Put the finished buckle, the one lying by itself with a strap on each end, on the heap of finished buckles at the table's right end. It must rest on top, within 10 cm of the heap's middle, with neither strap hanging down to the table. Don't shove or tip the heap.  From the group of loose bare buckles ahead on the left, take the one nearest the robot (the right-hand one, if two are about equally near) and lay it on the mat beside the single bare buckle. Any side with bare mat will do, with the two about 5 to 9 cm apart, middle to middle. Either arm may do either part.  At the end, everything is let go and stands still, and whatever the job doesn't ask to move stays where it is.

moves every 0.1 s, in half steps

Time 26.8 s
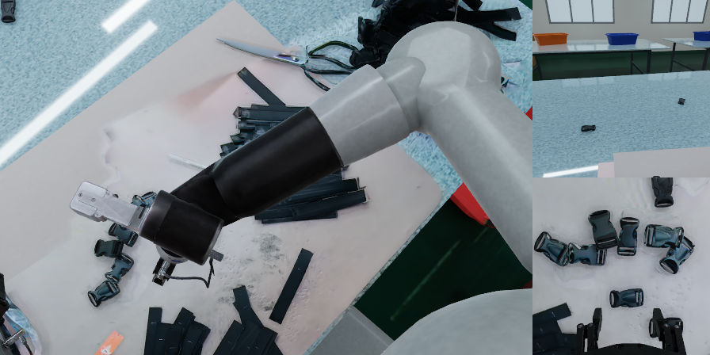C571 R464735298480598509540500592061e546656329 L396709282441528576579498562069e492704180

R496420501
R493448504
R494478503e497478506
R500496503e497486503
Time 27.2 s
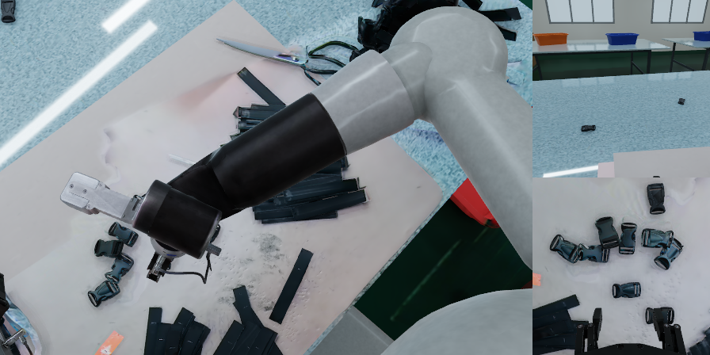C571 R464727298480597509540500592061e546651330 L396709282441528576579498562069e492704180

R499496504
R499496501
hold
hold
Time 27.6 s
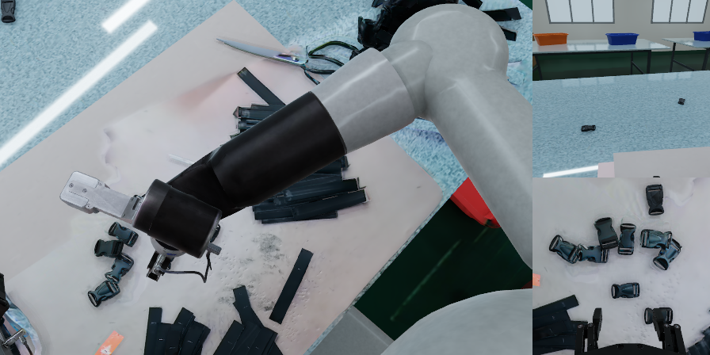C571 R464727298480597509540500592061e546650330 L396709282441528576579498562069e492704180

hold
hold
hold
hold
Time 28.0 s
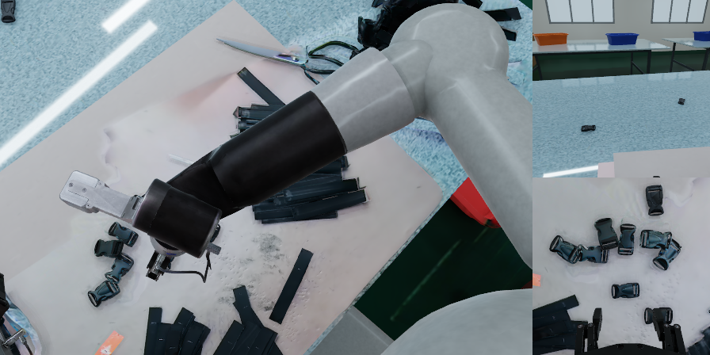C571 R464727298479597509540500592061e546650330 L396709282441528576579498562069e492704180

hold
hold
hold
hold
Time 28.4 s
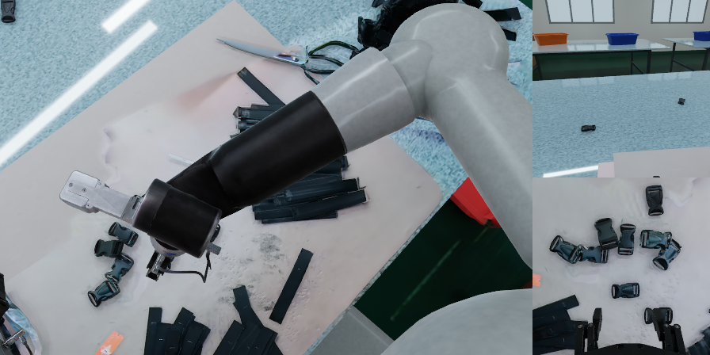C571 R464727298479597509540500592061e546650330 L396709282441528576579498562069e492704180

done
